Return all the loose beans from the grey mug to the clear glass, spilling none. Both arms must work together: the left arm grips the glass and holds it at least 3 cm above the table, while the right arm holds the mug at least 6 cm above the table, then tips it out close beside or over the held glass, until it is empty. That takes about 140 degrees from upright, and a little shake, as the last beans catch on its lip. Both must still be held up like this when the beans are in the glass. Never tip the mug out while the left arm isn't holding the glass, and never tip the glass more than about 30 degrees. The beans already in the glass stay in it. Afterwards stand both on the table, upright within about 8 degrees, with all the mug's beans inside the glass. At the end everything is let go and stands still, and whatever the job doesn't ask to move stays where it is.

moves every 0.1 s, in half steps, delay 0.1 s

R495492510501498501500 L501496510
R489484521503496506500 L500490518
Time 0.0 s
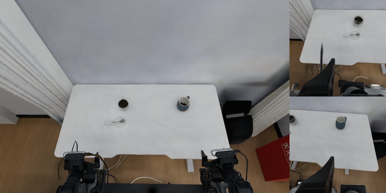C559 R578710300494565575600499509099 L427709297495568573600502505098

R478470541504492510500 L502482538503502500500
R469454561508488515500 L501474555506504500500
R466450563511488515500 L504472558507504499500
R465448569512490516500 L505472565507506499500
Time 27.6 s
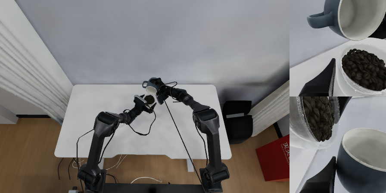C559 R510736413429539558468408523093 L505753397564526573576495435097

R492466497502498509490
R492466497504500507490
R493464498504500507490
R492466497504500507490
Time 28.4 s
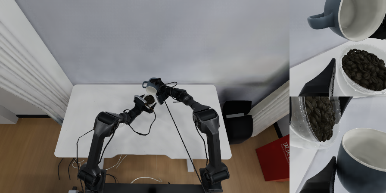C559 R510736413429539558468408523093 L505753397564526573576495435097

R492464497502498509490
R492466497502500509490
R492464500499500511490 L500500497
R494464503495502513490 L499500496
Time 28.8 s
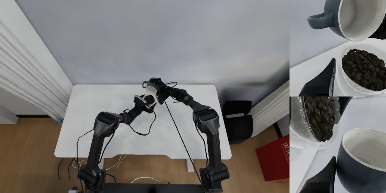C559 R510736413429539558468408524093 L505753397564526573576495435097

R500464508486508521490 L495502488
R505464514479512527490 L490504482
R512468519474518531490 L478504479500496500490
R519476518471522534490 L468502480
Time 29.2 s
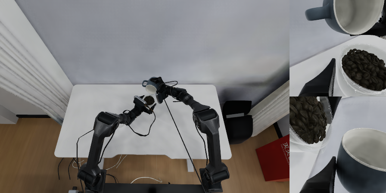C559 R510735414428539558477408533093 L504753395564526573576495435097

R526482517471524534490 L455500486501492501490
R530488516471528534490 L444500494501490501490
R536492513471530534490 L435502502501486501490
R538496509471532534490 L430502509501486501490
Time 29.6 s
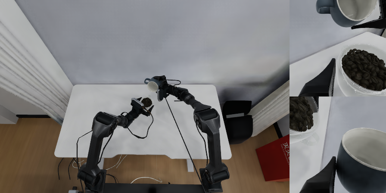C559 R514735416431538561496413549093 L499753392561526574578496437097

R542494508474534534490 L429504513500484503490
R542488505477536534490 L430504515500484503490
R544484504481536536490 L434504517500484503490
R545482505483536535490 L434506517499484501490
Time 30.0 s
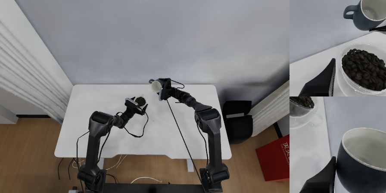C559 R520740417438540568518424562093 L488754394555527579583497444097

R547482504486536535490 L434508519499482501490
R547484501487536533490 L434510519499482501490
R548486500490538533490 L435514521499482501490
R548486500491538535490 L435518521497482503490
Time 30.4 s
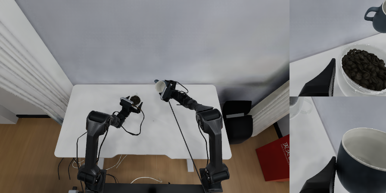C559 R528744416448541575542436564093 L479754397547528584588497452097

R548486500494538535490 L435524521497482503490
R545484499497540535490 L437530520497480503490
R545482499501540534490 L438534521497480503490
R545482499503540533490 L441534524497480503490
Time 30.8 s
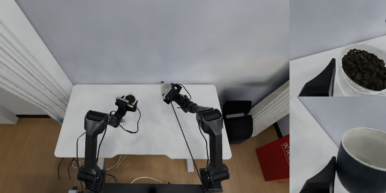C559 R537749414460542581565450557093 L470757400538529588592498461097

R545484499505540533490 L444538524497480503490
R541486498507540531490 L446542524497478503490
R540490496508542530490 L451548520499480501490
R540498496507542529490 L457550518499482501490
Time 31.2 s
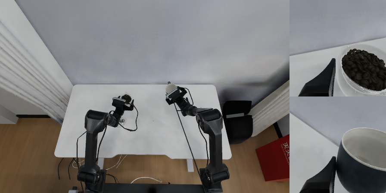C559 R545752413475541588583463541093 L462762404528531591596498471097

R541506495507542529490 L464550514499486501490
R544512492507542529490 L470548511499488501490
R544512492509544527490 L475544509500490500490
R544514492510544526490 L478542506500492500490
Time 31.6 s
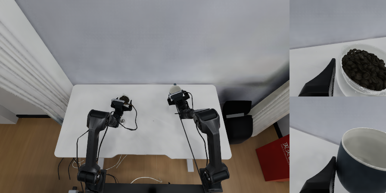C559 R552757411491540591595475520093 L458769406522531592597499478097

R544514492512544525490 L481538503
R544516492513546523490 L484536503
R543522491513546523490 L486532502
R541522492514546522490 L487528501
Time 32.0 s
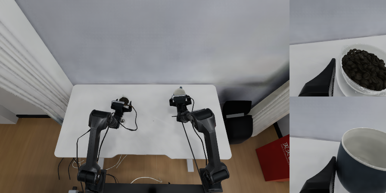C559 R559764408510540591599486495093 L457775407520531593598498480097

R543528494516548518490 L489524499
R541532495516548515490 L490522501
R536538498515540508490 L490520501
R529536496514530504490 L490518501
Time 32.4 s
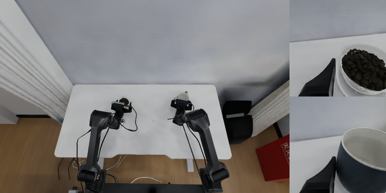C559 R566774406529539587595496470093 L457778407520531593598498480097

R521530500513522499490 L490516501
R513508502511514498490 L490512498
R507500505511508498490 L490512498
R505498506511504498490 L490512498
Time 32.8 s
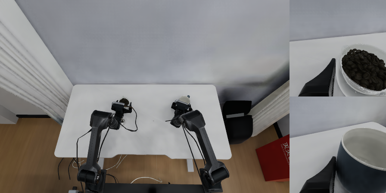C559 R569782405539539584591497459093 L457779407519531593598498480097

R503498506511504498490 L490514498
R503496506511502498490 L489514499
R503494506510502496490 L490512501
R503492506510502496490 L490510501
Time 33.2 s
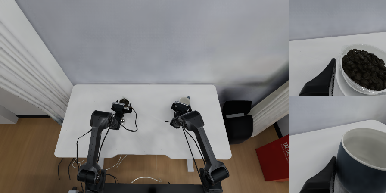C559 R569785405540538583591497458093 L457780407519531593598498480097

R501498504509502498490 L492512500
R500496503507500499490 L490510498
R501500501 L490512498
R500504500 L490512498
